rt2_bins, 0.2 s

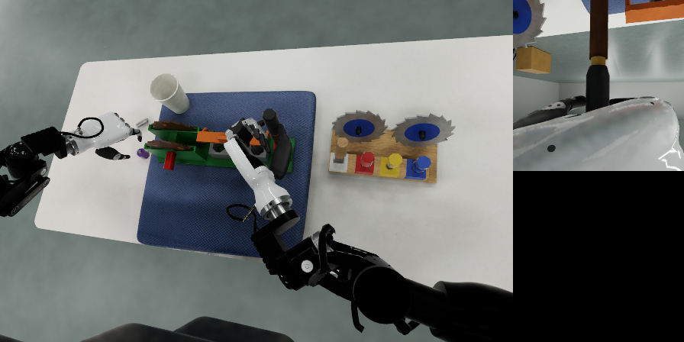R 438 -29 241, 88 -18 -44, 20 98 0, 23, tips -36 123 221, -31 163 205, -40 120 159, -60 125 150, -80 130 142. L 427 385 52, -12 -22 -97, 88 -47 0, 45, tips 36 112 226, 30 175 207, 41 123 159, 61 128 151, 82 135 145. Camera 228 -136 745, 22 23 -95, 14 -97 -20

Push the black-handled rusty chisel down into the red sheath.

0 128 129 124 128 127 128 255 128 128 128 128 128 128 128 128 128 128 128 128 128 128 128 128 128 128 128 128 128 138 128 128 128 128 128 128 128 128 128 128 128 128 128 128 128
